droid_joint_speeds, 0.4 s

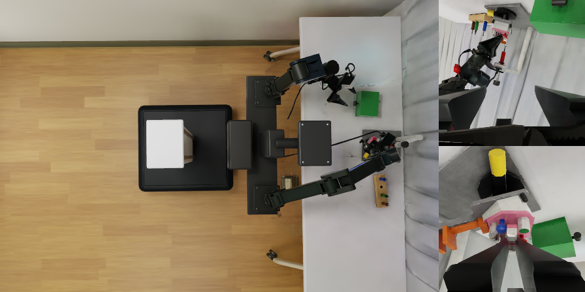R joints 22 139 104 -29 -20 -31, 498 13 102, 28 45 -85, -85 53 0, 8. L joints 18 99 18 63 57 0, 343 212 197, 77 -61 -18, 57 78 -26, 74. Camera -266 -50 1983, 2 2 -100, 100 1 2

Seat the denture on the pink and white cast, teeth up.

[0.00, 0.03, -0.02, 0.05, 0.00, 0.00, 1.00, 0.00, 0.00, 0.00, 0.00, 0.00, 0.00, 0.13]
